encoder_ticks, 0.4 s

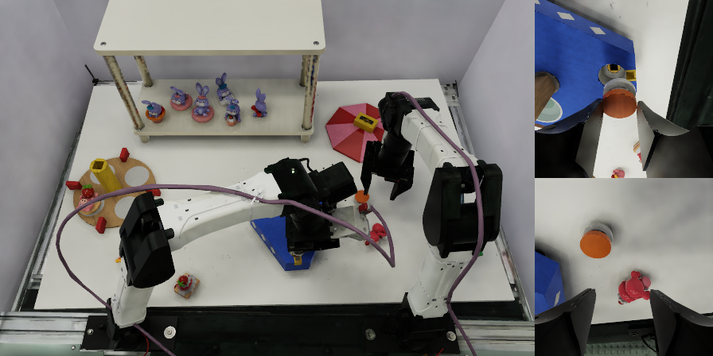R joints 6 108 88 -69 0 19, 318 -264 90, 1 1 -100, -23 -97 -1, 56. L joints -66 114 107 -69 7 24, 162 -67 136, 0 -27 -96, -100 0 0, 35. Camera -178 -6 942, 53 1 -85, 1 -100 -1
2111,3280,3046,1260,2043,2261,56,1297,3346,3269,1262,2123,2317,35

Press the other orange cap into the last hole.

2140,3371,3114,1270,2042,2354,56,1303,3342,3240,1292,2103,2317,24
